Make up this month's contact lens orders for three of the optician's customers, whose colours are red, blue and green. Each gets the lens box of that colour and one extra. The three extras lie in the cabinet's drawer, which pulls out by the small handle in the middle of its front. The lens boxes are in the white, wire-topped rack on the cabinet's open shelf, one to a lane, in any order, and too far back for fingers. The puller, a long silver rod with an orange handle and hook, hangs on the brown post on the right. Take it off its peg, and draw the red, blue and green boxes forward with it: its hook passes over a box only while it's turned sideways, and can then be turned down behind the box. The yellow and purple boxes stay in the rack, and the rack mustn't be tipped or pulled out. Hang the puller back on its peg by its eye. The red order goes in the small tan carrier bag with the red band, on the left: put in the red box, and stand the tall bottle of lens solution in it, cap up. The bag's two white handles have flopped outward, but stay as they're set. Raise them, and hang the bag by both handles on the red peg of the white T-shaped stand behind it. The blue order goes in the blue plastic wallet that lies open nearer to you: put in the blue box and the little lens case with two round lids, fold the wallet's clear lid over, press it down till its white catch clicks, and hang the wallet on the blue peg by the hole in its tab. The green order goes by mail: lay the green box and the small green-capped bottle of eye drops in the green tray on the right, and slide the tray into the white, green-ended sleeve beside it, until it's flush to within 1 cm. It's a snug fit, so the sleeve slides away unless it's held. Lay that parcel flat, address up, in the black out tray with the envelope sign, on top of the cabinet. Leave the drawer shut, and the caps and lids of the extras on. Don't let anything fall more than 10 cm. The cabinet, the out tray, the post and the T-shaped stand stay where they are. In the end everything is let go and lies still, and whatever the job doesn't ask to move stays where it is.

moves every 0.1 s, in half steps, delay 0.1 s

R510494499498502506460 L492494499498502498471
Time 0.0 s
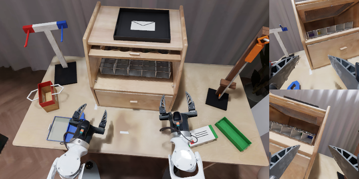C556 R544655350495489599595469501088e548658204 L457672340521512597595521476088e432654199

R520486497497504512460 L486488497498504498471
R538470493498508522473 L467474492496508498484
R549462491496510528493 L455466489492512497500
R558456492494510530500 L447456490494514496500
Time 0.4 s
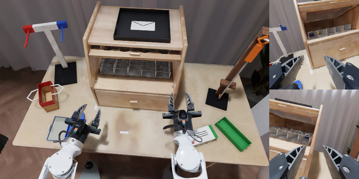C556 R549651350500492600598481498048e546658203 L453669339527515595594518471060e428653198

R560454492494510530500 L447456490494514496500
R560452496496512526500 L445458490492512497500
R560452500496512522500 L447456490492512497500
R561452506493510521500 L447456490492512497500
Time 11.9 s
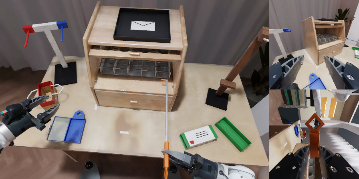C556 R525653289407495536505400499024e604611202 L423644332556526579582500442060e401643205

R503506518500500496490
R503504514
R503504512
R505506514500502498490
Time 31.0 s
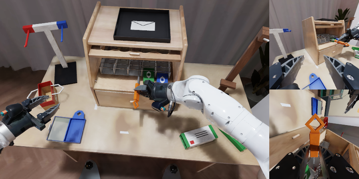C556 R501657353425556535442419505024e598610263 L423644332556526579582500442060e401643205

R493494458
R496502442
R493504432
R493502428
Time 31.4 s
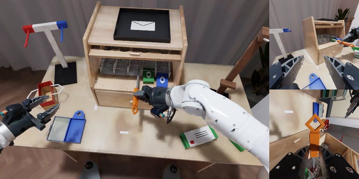C556 R500656344426558535439421504024e601609259 L423644332556526579582500442060e401643205

R493502426
R493502428
R491502428
R491502428
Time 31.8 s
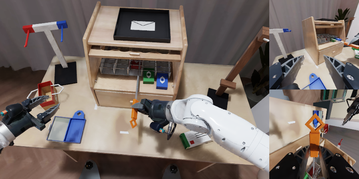C556 R499656330427558535439421504024e605606251 L423644332556526579582500442060e401643205

R491502426
R493502430
R493502432
R494502442
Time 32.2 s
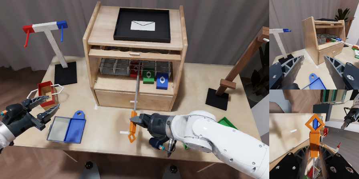C556 R497656317427558535439421504024e608603243 L423644332556526579582500442060e401643205

R494502448
R495502454
R495502458
R496500478
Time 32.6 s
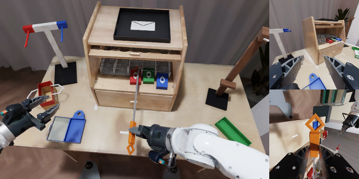C556 R496656307427558535439421504024e610601238 L423644332556526579582500442060e401643205

R500500498500500504490
R500498504501500520490
R500498504502502532490
R504502502502502534490
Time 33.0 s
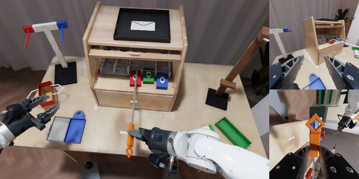C556 R495655305420549535448414503024e610600236 L423644332556526579582500442060e401643205

R504504502500500534490
R504504502500500534490
R502504502502502534490
R500504500502502534490
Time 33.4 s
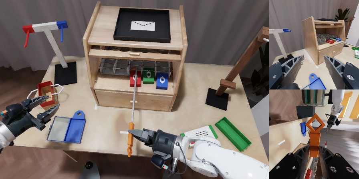C556 R495653306410525536473404501024e610603235 L423644332556526579582500442060e401643205

R500502500502500534490e490544505
R501504488500500524490e494532494
R503506480499502512490
R500504476501500508490
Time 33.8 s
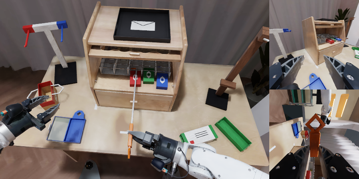C556 R494653304407505536494400499024e608609236 L423644332556526579582500442060e401643205

R498502478500500506490
R499504484498500504490
R499502484
R499502484500500504490
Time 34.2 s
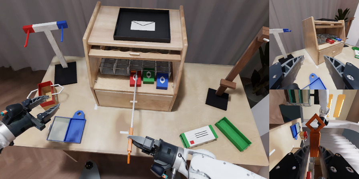C556 R494653300407502537498400499024e608610235 L423644332556526579582500442060e401643205

R499500484
R499502484
R499500490
hold
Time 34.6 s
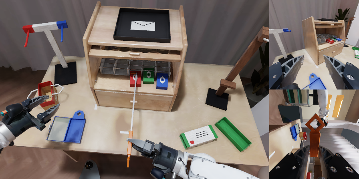C556 R494653298407500537500400499024e609609234 L423644332556526579582500442060e401643205

hold
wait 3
R506492496502504506490 L510502501500498500500
R513484489507510508490 L520504505500496500500
R522474474509518513490 L543508511502492500500
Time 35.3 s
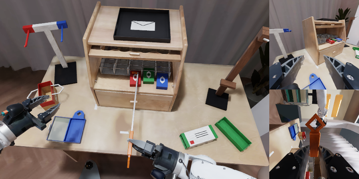C556 R495652297408497539502400497024e609609233 L424644332555526580582500443060e402644204

R530460466513522519490 L559510516504488498500
R531460460511524519490 L571510517504488498500
R533458462511526519490 L571508517504488498500
R534462470510524521490 L571506517504490498500
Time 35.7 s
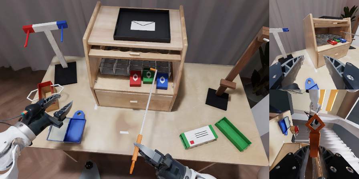C556 R502643291418480553514402484024e610606229 L435647336546524585588501452060e409648204

R537466477507524520490 L571508517504490498500
R539470491503524520490 L571508517504488496500
R540474499499524520490 L571508515504488496500
R543480513497522518490 L571508517504490498500
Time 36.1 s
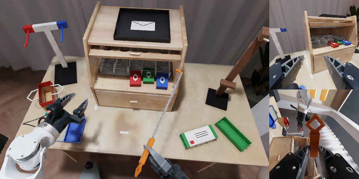C556 R510635288433465566524406475024e610607227 L448649340538521590592501461060e418653205

R544482523495520518490 L571508517504490498500
R547484535491520519490 L569510517502488496500
R547486541489520521490 L569512517502488496500
R549486543489520521490 L571512517504488498500
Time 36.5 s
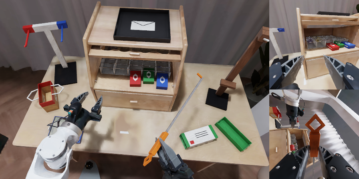C556 R521631294450461577533409476024e610607226 L461651344529519594595501470060e428656208

R547486545489518519490 L571512517504488498500
R547486545489518519490 L571514517502490496500
R549484547489518519490 L569514517502490496500
R549484547491518521490 L570514519502488498500
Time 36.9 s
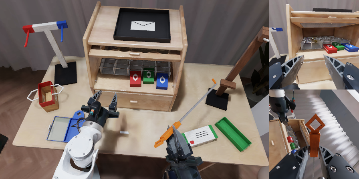C556 R531630303468463587543412479024e610607226 L475654348520516597598501479060e439659211

R549482545491520521490 L571514519502488498500
R526488526495510510490e500500494 L545508509502494498500e523502518
R504490506e499500492 L516504501e487504513
Re500502496 Le473504514
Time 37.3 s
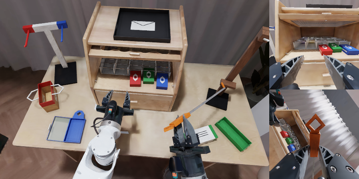C556 R539627310480465592550416478024e610606226 L485656350514515598599500486060e447660215

R521496521495508510490 L529504508502494500500
R521494521495508510490e500502502 L529504508e511502519
R505490508e500502502 L520502503e489504517
Re500502502 Le475504516
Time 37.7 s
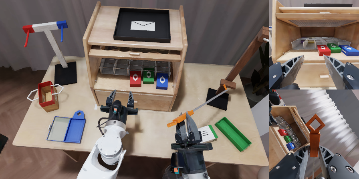C556 R542627313485467593552417479024e610606226 L488656351511514598599499489060e447660218

R521496521497508508490 L529506508502496500500
R523496520497508508490e500500502 L529506508e513502519
R505490508e500500500 L518504501e493502517
Re500500500 Le477504518
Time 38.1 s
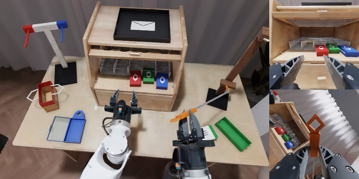C556 R545627315490468594554419478024e610606226 L492657352509513599600499491060e446661222

R521494519495508508490 L529504508500494500500
R521494519495510508490e500498502 L529502508e516502523
R505488508e500500500 L520502501e491502519
Re500500500 Le475502518
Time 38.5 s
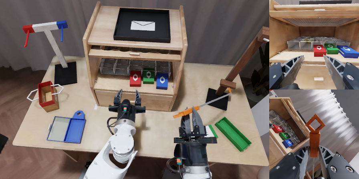C556 R547626317495470595556420478024e610606226 L495658353506513599600499494060e446661226

R521496521495508508490 L529504508502496500500
R521496521495508508490e500496502 L527502508e515500521
R528484526497510512490 L526504504502498500500
R523492520495508510490e500498500 L510502503e501500516
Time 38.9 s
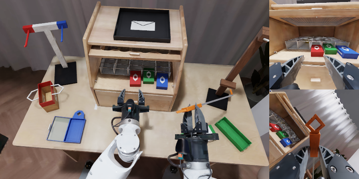C556 R551626321501474596559422478024e610605227 L498658354504512599600499496060e446661230

R526482526497508510490 L518504505500498500500
R545490539491514519490 L512502503
R551480545493516521490 L508500499
R549476543494516523490
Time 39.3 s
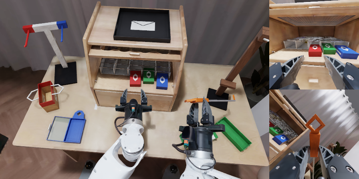C556 R559625327513481597565428477024e610604227 L501659355502512599600499498060e447661232

R551476543494514523490
R551474543496512524490
R555472540498512524490
R557472540498510524490
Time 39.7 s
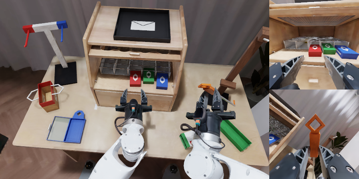C556 R570623335526492596575439475024e611601228 L501659355502512599600499498060e448661232

R559474540496510524490
R559472538498510526490
R559470538500510528490
R561472538498510528490
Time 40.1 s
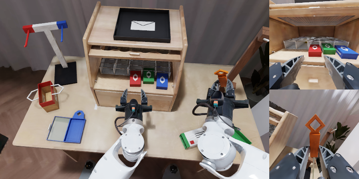C556 R582620343533503594584454472024e612595228 L501659355502512599600499498060e448661232

R563470538500508528490
R563468538500508526490
R565472538498510526490
R563470536500510528490
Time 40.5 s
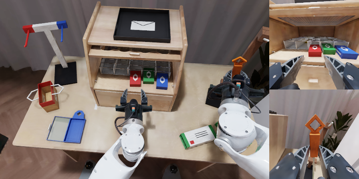C556 R594617350537514592591472468024e612591226 L501659355502512599600499498060e448661232

R558472532500508524490
R542478523501506516490
R535482518501506512490
R529488518499504514490
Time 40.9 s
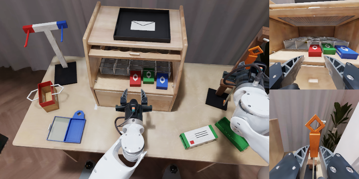C556 R603614356538522590592486464024e612590226 L501659355502512599600499498060e448661232

R529484518501504512490
R523486514501504510490
R519490511501502508490
R513490509502502506490
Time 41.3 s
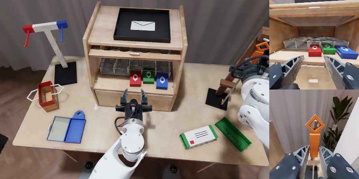C556 R608613358538526589592493462024e612591227 L501659355502512599600499498060e448661232

R515492507500502506490
R513494507500502506490
R517490509500502506490
R513492509500502506490
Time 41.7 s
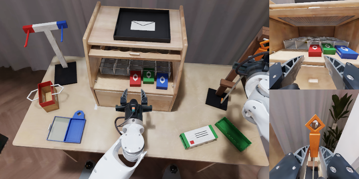C556 R610612360538528588592496461024e612591228 L501659355502512599600499498060e448661232

R510490505
R504496502
R502496502
R502496502
R502496502
R502496502
hold
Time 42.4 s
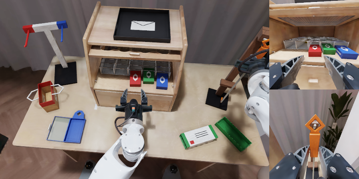C556 R611611361539528588592498460024e612592228 L501659355502512599600499498060e448661232

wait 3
R502504506498498502490
R503506512498496504490
R507510520
R512514525498498502490
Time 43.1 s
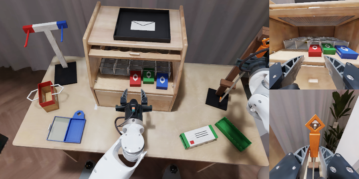C556 R612612362537529588592500462024e612593230 L501659355502512599600499498060e448661232

R512516529
R514512525
R509510519
R509510515
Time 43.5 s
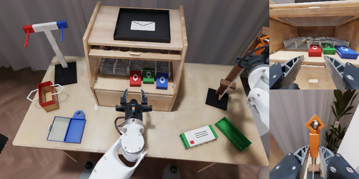C556 R614615368535530588593500463024e611599234 L501659355502512599600499498060e448661232

R507510514
R505510512
R505508512
R505508510
